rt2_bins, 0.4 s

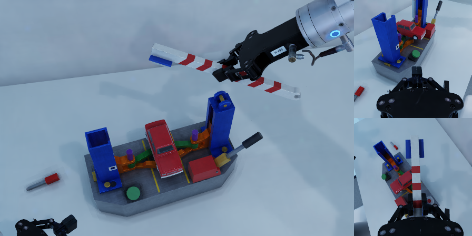R 569 -36 273, 15 72 -68, 92 -35 -17, 14. L 395 224 157, 59 -76 -27, -79 -62 1, 0. Camera 193 86 731, 54 -7 -84, -13 -99 0

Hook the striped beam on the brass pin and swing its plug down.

0 119 159 141 143 118 159 255 128 128 128 128 128 128 255
